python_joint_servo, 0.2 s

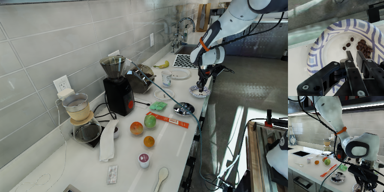R joints -26 28 -19 -121 16 147 -42, 401 -406 45, -1 1 -100, 25 97 0, 14. Camera 303 535 593, 43 -72 -54, -88 -47 -7
arm.servo_j([-0.456, 0.488, -0.324, -2.120, 0.280, 2.558, -0.735])
arm.gripper.move(0.014)

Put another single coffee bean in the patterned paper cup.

arm.servo_j([-0.470, 0.536, -0.305, -2.082, 0.305, 2.585, -0.747])
